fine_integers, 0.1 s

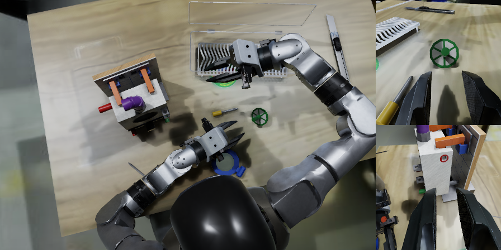R 287 -131 184, 28 89 -35, 95 -30 -1, 18. L 169 -154 46, 6 -97 -25, -100 -6 -3, 29. Camera 100 19 931, 15 -8 -99, -46 -89 0
28718,-13120,18393,-17295,-12499,-11916,1791,16853,-15438,4583,14311,-13794,11380,2898

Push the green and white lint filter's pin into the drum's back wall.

28709,-13123,18381,-17294,-12510,-11891,1847,16971,-16137,4540,14485,-13714,11283,2804
